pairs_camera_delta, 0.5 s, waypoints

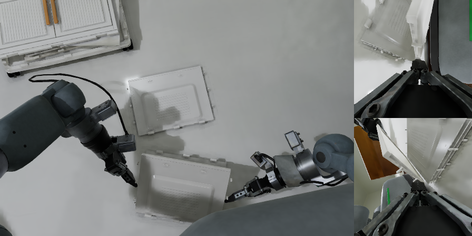R 133 217 1053, -83 46 33, 44 17 88, 0. L -112 177 1066, 51 73 45, 11 47 -88, 0. Camera 1182, 0 -26 -96

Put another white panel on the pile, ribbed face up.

R: position x=-4 y=-10 z=+46 rotation rx=+0.3 ry=-1.2 rz=+0.7 | L: position x=+10 y=+0 z=+46 rotation rx=-0.9 ry=+0.9 rz=-0.8
